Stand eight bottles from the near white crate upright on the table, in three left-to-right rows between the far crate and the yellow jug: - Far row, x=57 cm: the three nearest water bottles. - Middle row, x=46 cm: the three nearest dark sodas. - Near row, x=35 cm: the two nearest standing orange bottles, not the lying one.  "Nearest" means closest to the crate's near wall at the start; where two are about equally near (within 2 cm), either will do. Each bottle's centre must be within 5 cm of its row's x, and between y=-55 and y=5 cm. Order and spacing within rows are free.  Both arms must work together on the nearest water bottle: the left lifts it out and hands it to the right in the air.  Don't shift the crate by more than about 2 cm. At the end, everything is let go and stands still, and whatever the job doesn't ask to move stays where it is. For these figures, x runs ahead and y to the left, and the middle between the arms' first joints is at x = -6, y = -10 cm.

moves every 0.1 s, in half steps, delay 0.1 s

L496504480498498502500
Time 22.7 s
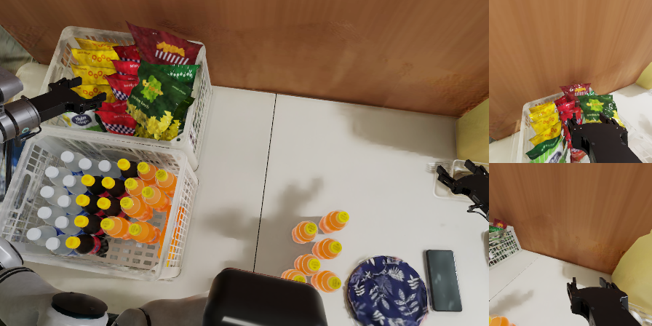C572 R628687310485556581598497521064e608663209 L421661344543558569585500447065e396649250

L490508461496496502500
L486514441490496505500
L483516433488494505500
L481516430489492507500
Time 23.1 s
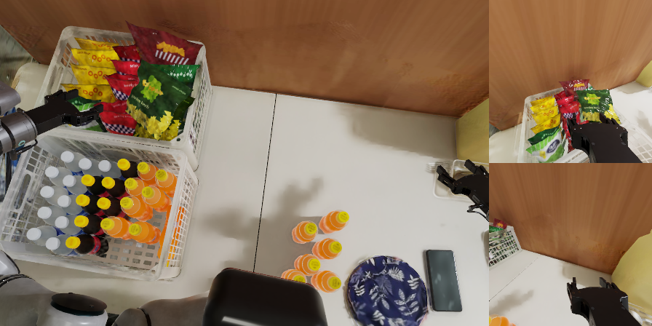C572 R628687310485556581598497521064e608663209 L419662334539562567586500449065e395650244

L480518428489492507500
L480518428487492507500
L480516428485490508500
L480516428485490508500
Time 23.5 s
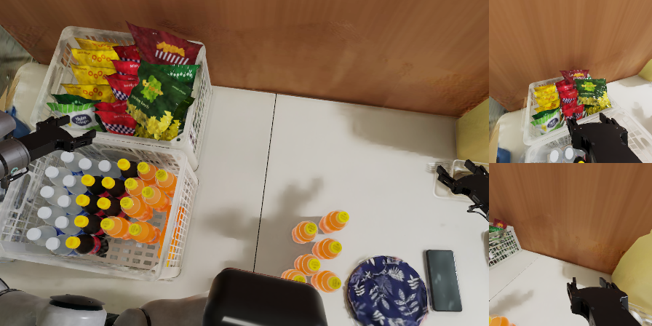C572 R628687310485556581598497521064e608663209 L416666320532570564589500455065e393649236

L480516428485492508500
L480516428483490508500
L482514427483490508500
L482514425483492508500
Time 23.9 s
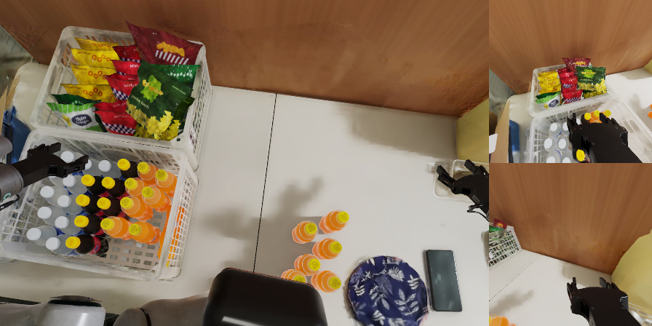C572 R628687310485556581598497521064e608663209 L413668308525577558592500461065e391646229

L480516426483490508500
L480516428483490508500e494464438
L482516427483490508500e495460432
L480514426483488506500
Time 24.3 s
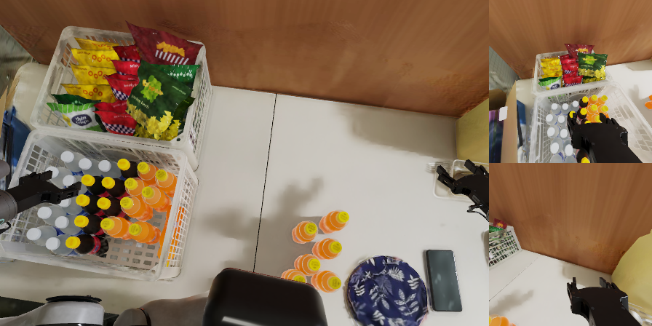C572 R628687310485556581598497521064e608663209 L409671291517585549595500468065e390641218

L480514426483490506500
L480516426483490506500
L482516427482490504500e511464436
L484516427484490504500e517460430
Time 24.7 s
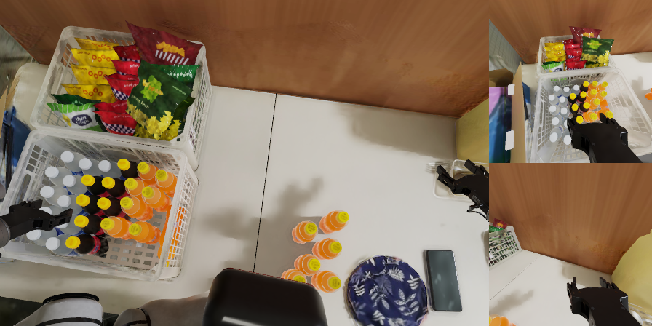C572 R628687310485556581598497521064e608663209 L405674277511591540597500475065e391636208

L482514427484492504500
L489508455490496503500
L492512463492496501500e516484462
L492514461494494501500e522484456
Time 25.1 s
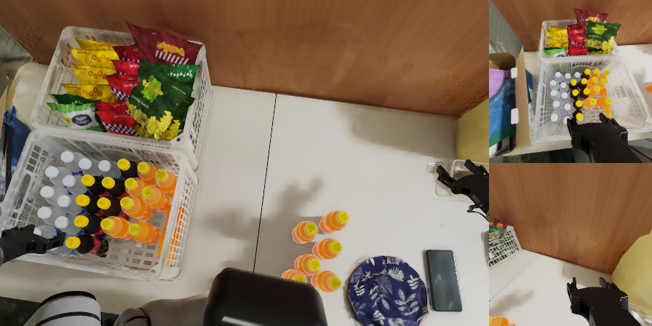C572 R628687310485556581598497521064e608663209 L403676267507594533597500478065e394632199

L491516457492494501500
L495510472494496501500
L496514482
L497518486498498500500e512494481
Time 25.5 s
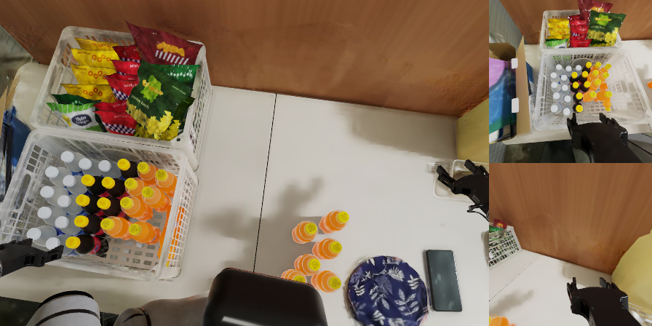C572 R628687310485556581598497521064e608663209 L401679261506595530598500481065e397630194

L497518488e512492481
L497514490496496500500
L497514492
L497514492
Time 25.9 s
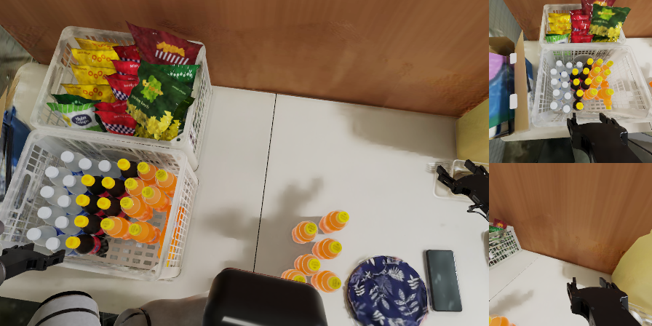C572 R628687310485556581598497521064e608663209 L401682259505596528598500482065e399630191

L497514494498498500500
L500510496
hold
hold
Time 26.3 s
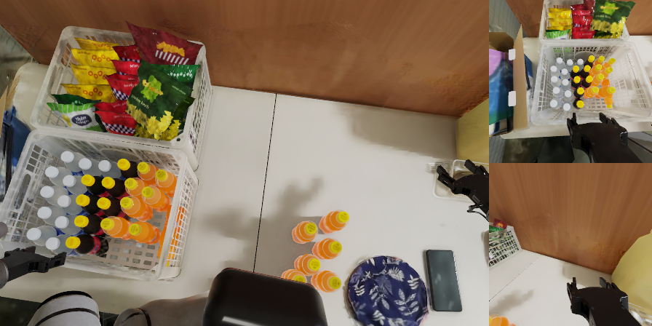C572 R628687310485556581598497521064e608663209 L401684258505596527599500483065e399631191

hold
hold
L499518508500500500478
L500536516500500500478
L500552524500500500485
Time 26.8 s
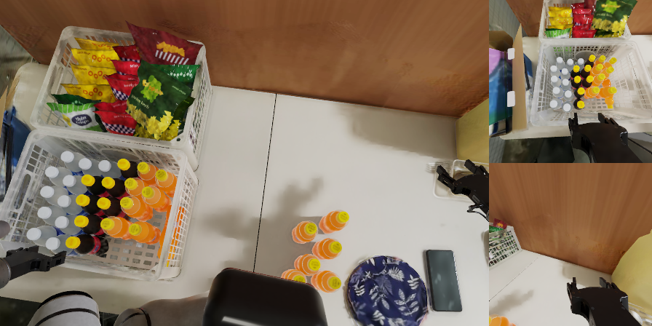C572 R628687310485556581598497521064e608663209 L401686259505596527599500483052e399633191

L501560528
L502538520
L502532516
L501538514
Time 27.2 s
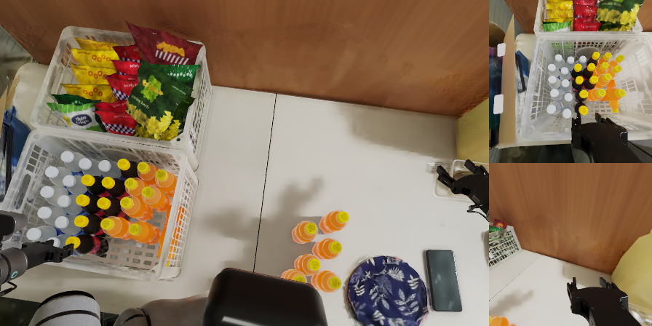C572 R628687310485556581598497521064e608663209 L401697263505596527599500483043e400640194

L503540514
L501524510
L501520508
L499522506
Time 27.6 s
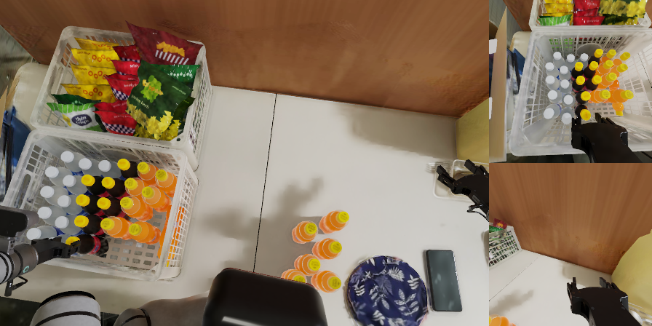C572 R628687310485556581598497521064e608663209 L401703265505596527599500483043e401644195

L500520504
L500516504
L500514504
L498514504
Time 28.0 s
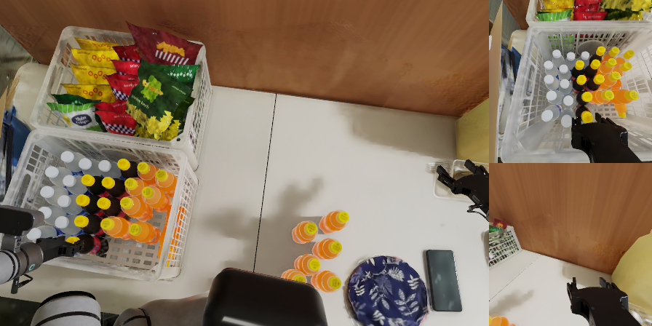C572 R628687310485556581598497521064e608663209 L401706266505596527599500483043e402647196

L498516504
L500514502
L500506502
hold
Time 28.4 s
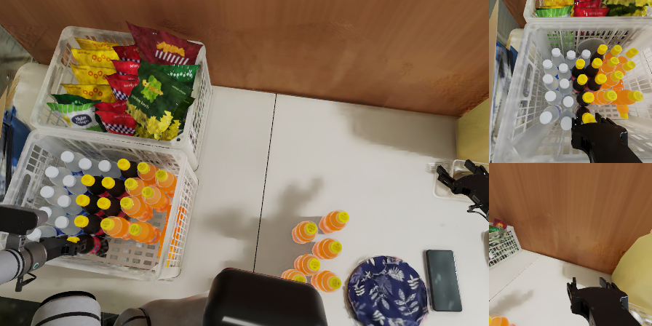C572 R628687310485556581598497521064e608663209 L401709267505596527599500483043e403648196

hold
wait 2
L500500500500500502460
L500500500500500502460
L500500500500502500469
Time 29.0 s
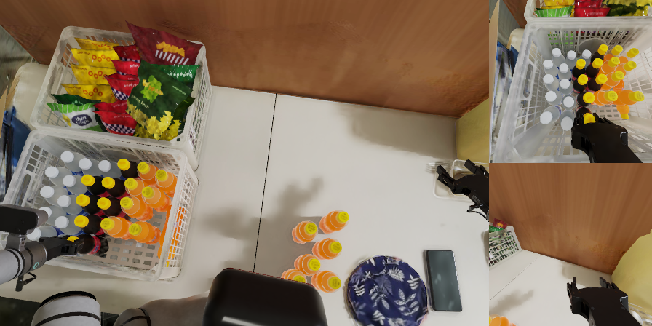C572 R628687310485556581598497521064e608663209 L401709267504596527599500483027e403648196

L500500500500500500474
L500500498500500500474
L502500498500500500474
hold
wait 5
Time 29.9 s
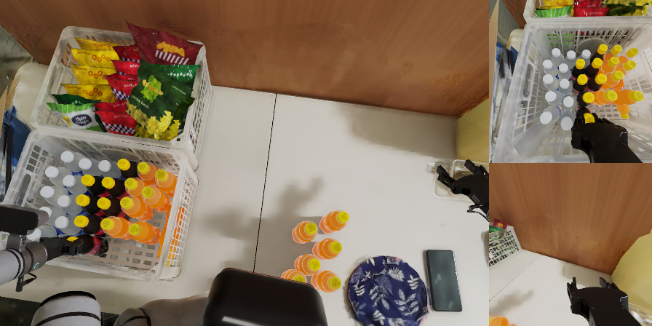C572 R628687310485556581598497521064e608663209 L401709267504596527599500483027e402647196

L500480500
L500460500
L498436502
L498422500
L498416500
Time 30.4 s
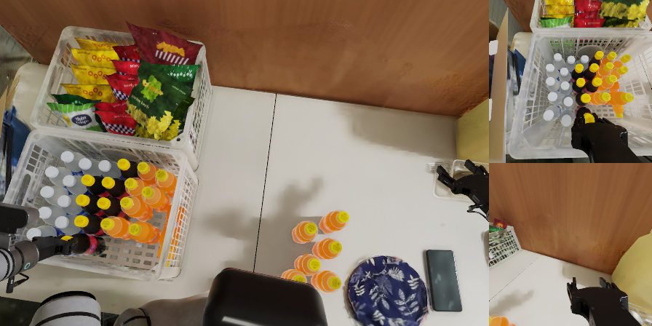C572 R628687310485556581598497521064e608663209 L402697267505596527599500484027e398641197

L498418500
L498418500
L498416500
L498402500
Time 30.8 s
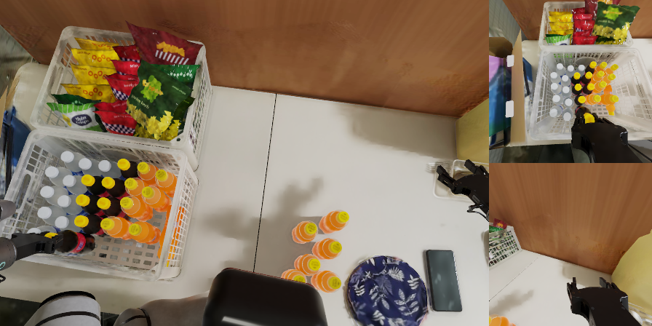C572 R628687310485556581598497521064e608663209 L402680267505596527599500483027e393628201

L498386502
L511380509
L524384514e500386524
L549402527e507388529
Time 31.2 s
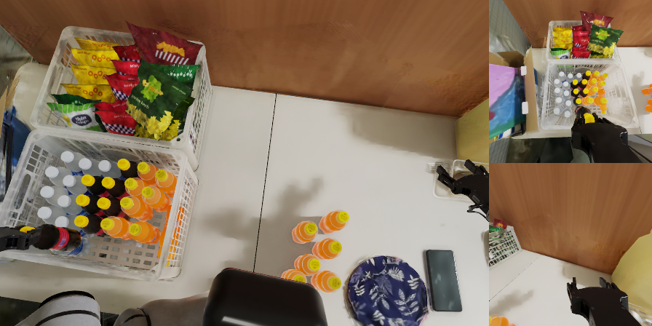C572 R628687310485556581598497521064e608663209 L403660268505596528599500484027e390613205

L564420538
L568448539
L562468538
L562484536
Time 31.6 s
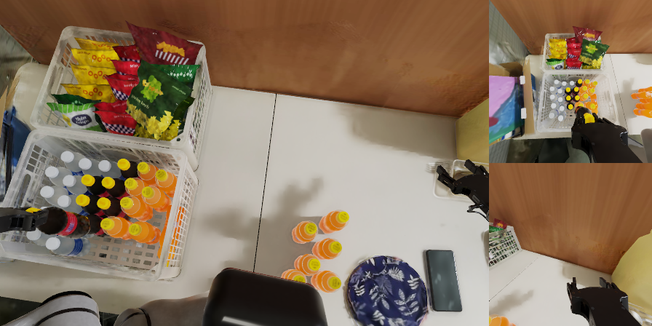C572 R628687310485556581598497521064e608663209 L417645275505596527599500484027e392594214

L564490538
L566496537500506500490
L566498539
L564498538
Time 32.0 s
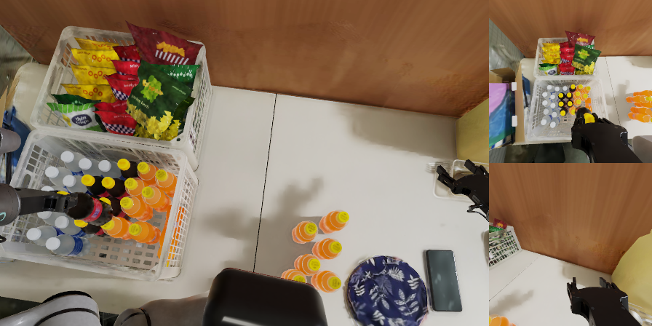C572 R628687310485556581598497521064e608663209 L429644283505596527599499483027e395585223

L564498538
L566500537
L566498539
L566498539
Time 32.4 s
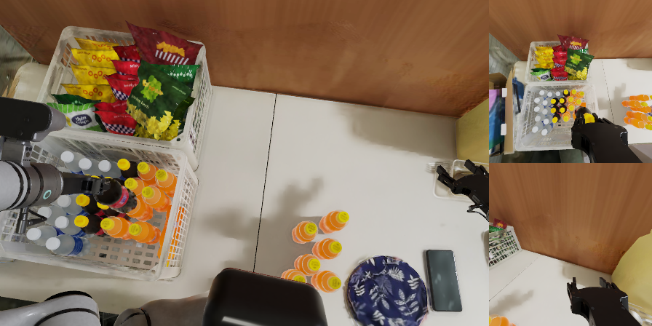C572 R628687310485556581598497521064e608663209 L442644290505596526598499483027e401577233

L566498539
L568498537
L568498537
L568498537
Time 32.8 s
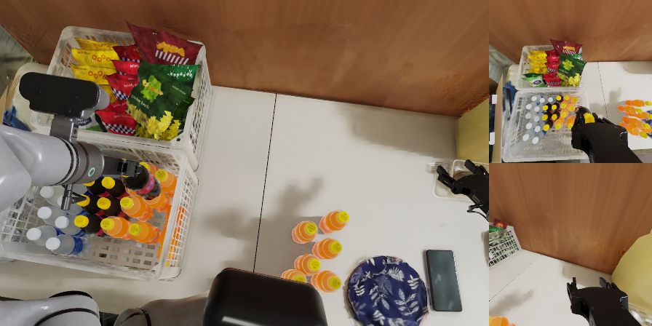C572 R628687310485556581598497521064e608663209 L455644297505596526599500483027e410570243

L566498539
L568498539
L568500537
L568502537
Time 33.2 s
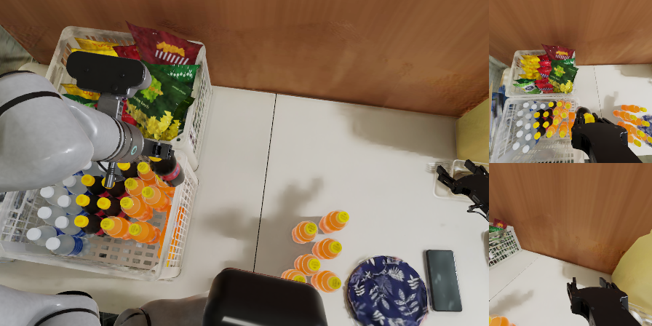C572 R628687310485556581598497521064e608663209 L468644305505596526598500483027e421566252

L566502537502504500490
L564508540
L561514542
L557520546
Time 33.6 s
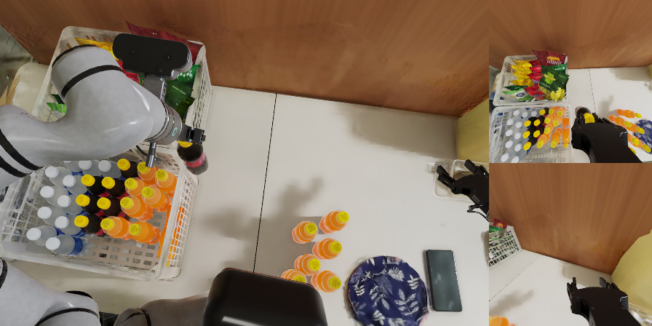C572 R628687310485556581598497521064e608663209 L481646312506596527598499481027e432566260

L553526547
L547532547
L543538548
L535544551
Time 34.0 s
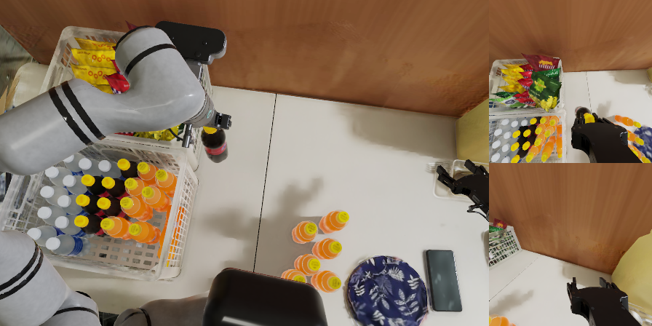C572 R628687310485556581598497521064e608663209 L490652321506596527598499481027e443569268

L531548549
L525550550
L523552548
L517556547
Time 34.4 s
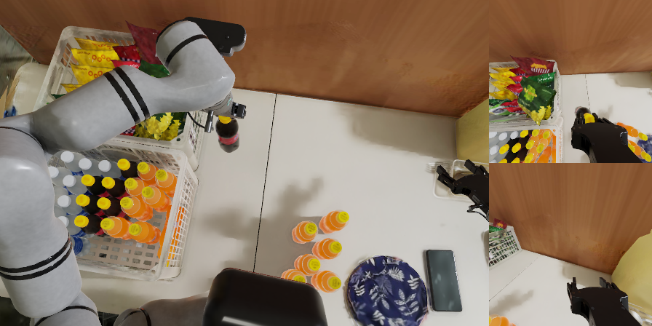C572 R628687310485556581598497521064e608663209 L496661331506596527598499481027e451575276

L515558547500502502490
L513558545
L513560543
L512562539
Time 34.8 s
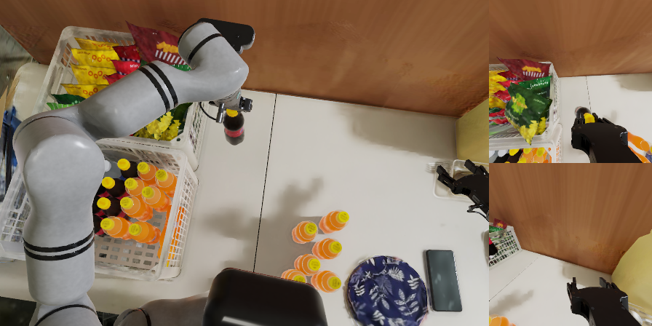C572 R628687310485556581598497521064e608663209 L499671339506596527598500480027e456583281

L510564539
L508566535
L506568534
L505570530
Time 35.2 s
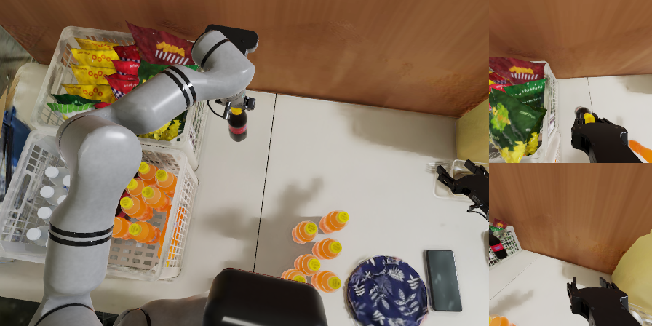C572 R628687310485556581598497521064e608663209 L501686347506596527598500480027e462594287

L505570526
L504568518
L503560514
L501546510
